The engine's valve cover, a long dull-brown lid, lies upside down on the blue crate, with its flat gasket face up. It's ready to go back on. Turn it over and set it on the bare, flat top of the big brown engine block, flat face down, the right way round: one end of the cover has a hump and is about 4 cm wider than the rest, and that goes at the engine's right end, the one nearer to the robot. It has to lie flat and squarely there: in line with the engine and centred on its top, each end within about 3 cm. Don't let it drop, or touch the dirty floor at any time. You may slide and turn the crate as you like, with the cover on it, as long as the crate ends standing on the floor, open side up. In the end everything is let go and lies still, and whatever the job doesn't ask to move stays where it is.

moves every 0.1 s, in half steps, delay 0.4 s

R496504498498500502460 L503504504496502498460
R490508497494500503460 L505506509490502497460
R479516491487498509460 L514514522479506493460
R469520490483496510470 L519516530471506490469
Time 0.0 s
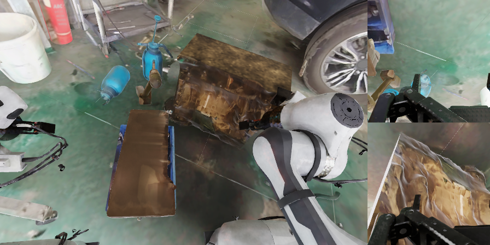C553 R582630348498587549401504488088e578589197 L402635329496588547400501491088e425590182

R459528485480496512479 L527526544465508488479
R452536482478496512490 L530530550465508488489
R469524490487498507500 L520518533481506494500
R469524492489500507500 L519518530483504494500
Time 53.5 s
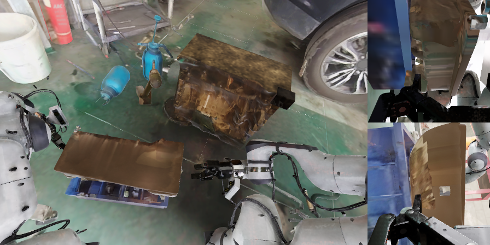C553 R532686322401501490499400507088e632586271 L395689345582494444498400507087e389625314

hold
hold
hold
R472508497 L513504495
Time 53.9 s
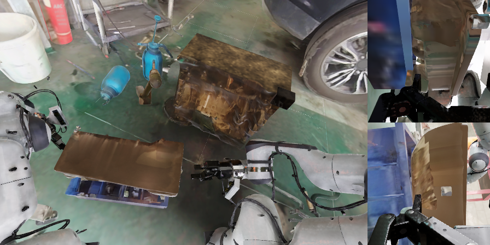C553 R532687322401501490498400507088e632586272 L395689345582495444498400507087e389624314

R446514494500502500500 L523508491502502500500
R445516491 L525506489
R458508495 L526500485
R470500500 L524498481
R464500498 L525500479
R470502498 L522498484
R484500500 L513498491
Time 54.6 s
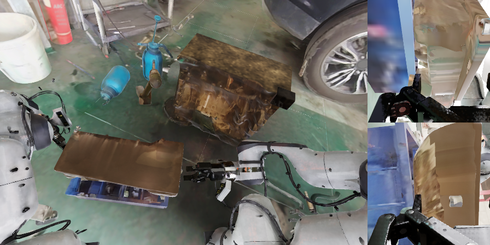C553 R523689321400501490498400507088e634589276 L399691343582495443498400506087e392622315

R490500499 L509500493
R488502499 L509500493
R486504498 L513500491
R486504500 L513498491
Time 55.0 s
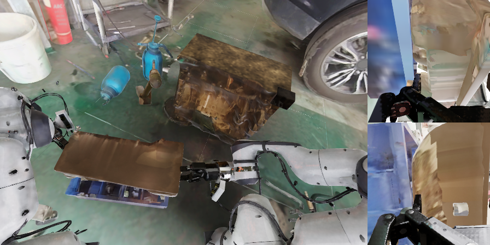C553 R517689320400501490498400507088e635591279 L404690340582495443498400506087e395617314

R488504501 L513498490
R488502501e497502512 L511498491
R494502501e495498507 L507500495
hold
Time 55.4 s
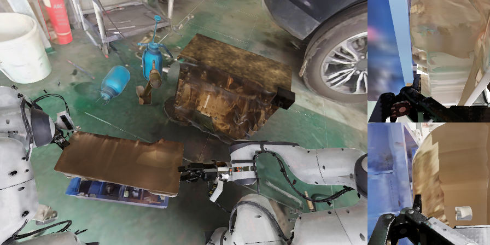C553 R515689320400501490498400507088e636593281 L406690338582495443498400506087e396614314

hold
hold
hold
hold
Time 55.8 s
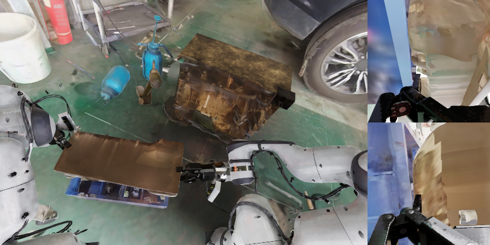C553 R513690320400501490498400507088e635593283 L408690337582495443498400506087e397612314

R498498498500502500465 L502500500500500500460
R494498497500500500465 L502500498498500500460
R496500500500500500467 L502500498498500500460
R496502500500500500468 L502498500500500500470
R496502500500500500468 L502498500500500500476
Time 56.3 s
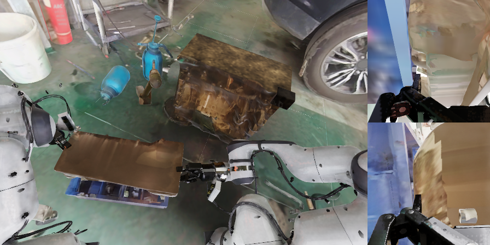C553 R513690320400501491498400507087e635593283 L408690337582495443499400506086e398612314

R496502500 L502498500500500500476
R496502500 L502498500500500500476
R496502500
R496502500
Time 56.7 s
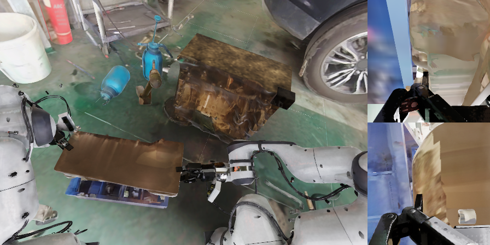C553 R513690320400501491499400507085e635592281 L408690336582495443499400506068e398612313

R496502500
R496500500
R496500500
R496500500
R496500500
R496500500
R498490500 L500486500
R498478500502500498490 L500476500
R498446502508500499490 L500442502506500499490
R497416506514498502490 L498414502514500498490
R495390509524498501490 L496386503525502495490
R493380511532498498490 L493380505533502494490
R492374513536500498490 L493376509537502492490
R492374517538502499490 L492376513537502492490
R489374521536502498490 L492378517535502492490
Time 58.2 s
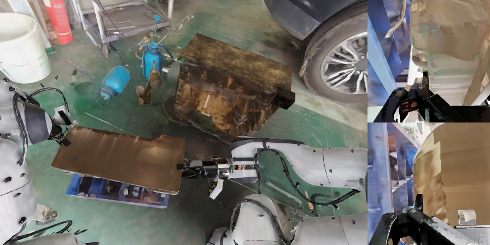C553 R513680321400504491496400498085e631586271 L408679338582500443499400497068e399603309

R487378523536502498490e509530410 L491382523535502492490
R487376523536502498490e501526428 L491382525535504492490
R490374519536502498490 L493378525535504492490
R496374518536502498490 L501378524535504492490
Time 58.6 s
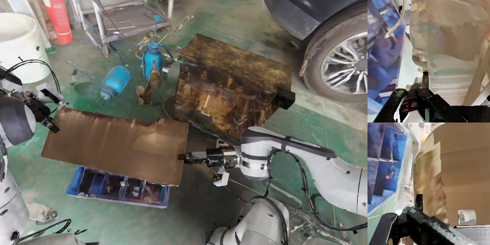C553 R512657324401510493493405470085e630583246 L407655341582514444495405469068e402588299

R502374518536502498490 L507378525535504492490
R510374521536502498490 L515380526535504492490
R516374520537500496490 L521382527535504490490
R526380521537500496490 L531390526535504490490
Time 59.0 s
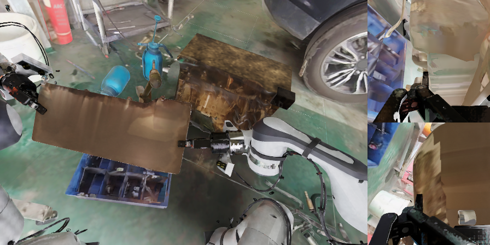C553 R511635329401515498488418444085e631589231 L406632347582526448491418444068e403581291

R532384520537500496490 L539394527535504490490
R542394519537500496490e490506479 L549402528537506490490
R546400518537500494490e492504481 L555408529537506490490
R556410519539500495490 L563420528537506490490
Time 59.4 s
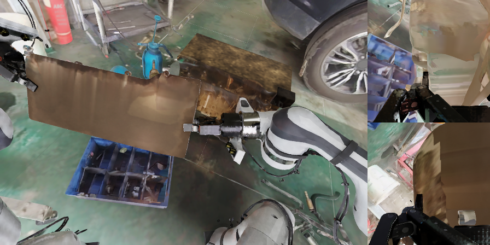C553 R514612334402519505483437424085e631593224 L409609353582536456486437423068e404577286

R560416519539500495490 L569424528537504490490
R568424518537500496490 L577434527537504490490
R572430519537500494490 L581440528537504490490
R565442516535500496490 L573456527533504490490
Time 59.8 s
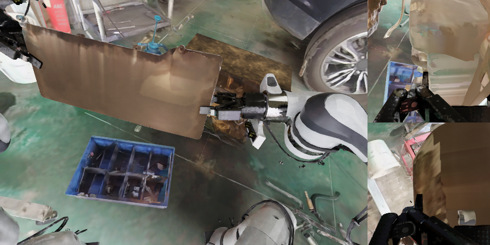C553 R524594339403522513479462410085e629594219 L420590360583543464481462409068e406575283

R555450513531498496490 L564462522529504489490
R539460509525498497490 L548472518523502493490
R543462511525498497490 L552474520525502493490
R549464514531498496490 L557474527531502492490
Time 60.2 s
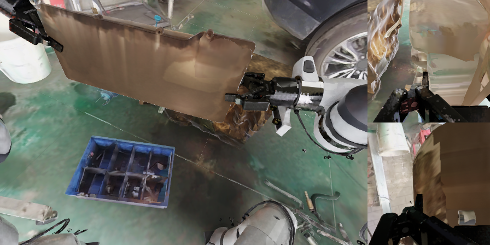C553 R540582345405523522475490404085e630597217 L435578367585547475477490403068e411571278

R543466513525498497490 L551480524525502491490
R539472515525498497490 L549484528525502491490
R540474521529498495490 L552486534529504489490
R538476517525498497490 L551486530525502493490
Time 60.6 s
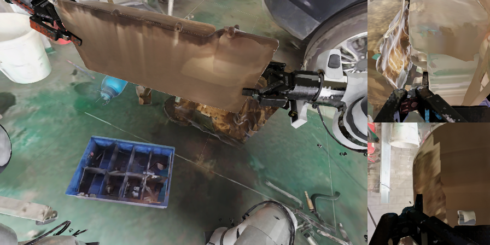C553 R551577349407523528474511404085e631599217 L447573371587547482475510404068e415569275

R540478519525498497490 L551486532525502493490
R537478525529498493490 L548488538529502491490
R536480522525498495490 L546490536525502491490
R540482523525498495490 L550492538525502491490
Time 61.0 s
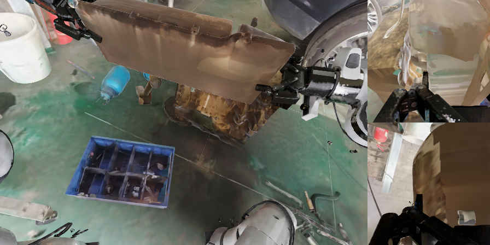C553 R562575354408522534473530408085e634601219 L458572378589545489474529408068e418568272

R539478525529498493490 L550486540529502489490
R535480524525498495490 L546488540527502491490
R535482526525498495490 L548490540525502491490
R537482527529500493490 L549488544529502489490
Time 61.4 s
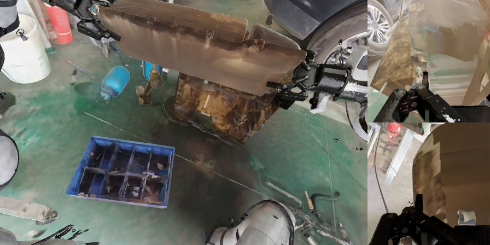C553 R572574359410520539474547416085e637603222 L468572385591541495474546415068e420568272

R536482522525500495490 L548488540527502491490
R537488525525500495490e527526527 L548492540525502491490
R537488529527500493490 L547492544529502489490
R535490526525500493490 L547494542525502489490
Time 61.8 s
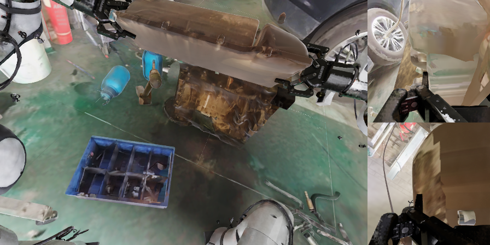C553 R581573366412517543477564427085e641605225 L478573393593536501476563426068e422568274

R537492527525498493490 L548498540525502489490
R537492527527500493490 L548496540529502489490
R535496526525500493490 L546498540527500489490
R537502529525500493490 L547502542525500489490
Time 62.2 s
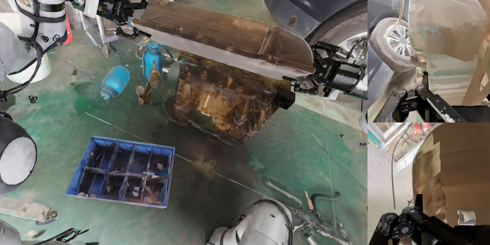C553 R591574372413514548480578440085e645610229 L488575401595530505479577440068e424570278

R537500531527500491490 L549502544527502489490
R537500529525498493490 L547500542525500489490
R539502531525498493490 L549502542527500489490
R537500529527498491490 L546500538527500489490
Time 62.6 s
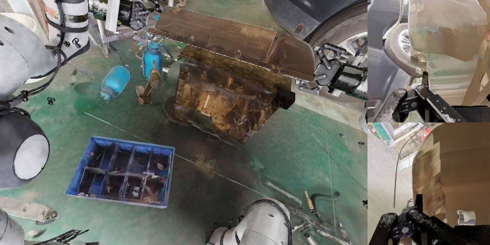C553 R600577378415511551484588456085e649615234 L498578408597523509483588455068e426572283

R535500528523498493490 L544500537525500489490
R514494514513498495490 L525494523515500492490
R509490511512498497490 L518488518513500493490
R509486511515498496490 L518482518517500492490
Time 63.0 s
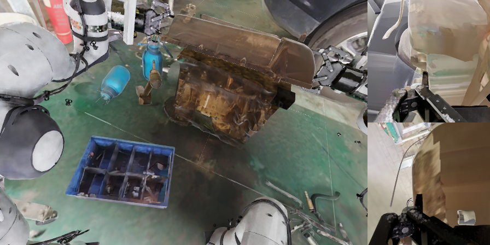C553 R610581385416506553490596473085e652621239 L508583416598515511489595472068e429576289

R516494514515498496490 L525490523517500492490
R512494514510498497490 L522492521513500493490
R505490509508498497490 L514484516511500495490
R501486506508498499490 L511480511511498495490
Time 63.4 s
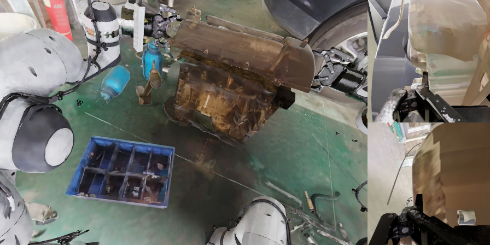C553 R616583388416504554494598484085e654625243 L514586420599509512493598483068e431580293

R503488506508498497490 L511484511511498495490
R501490506506500499490 L511486511509498495490
R501488506510500497490e506522517 L510486513513500493490
R501486506515500496490e508528521 L510484513517500492490
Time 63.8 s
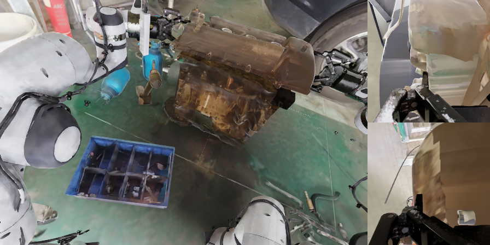C553 R620585391416502554497600491085e656628246 L518587423599506512495599490068e432583297

R498486504510498497490 L505482509513500493490
R494484501 L502480504504500497490
R490478497 L500476502
R490482497 L500478502
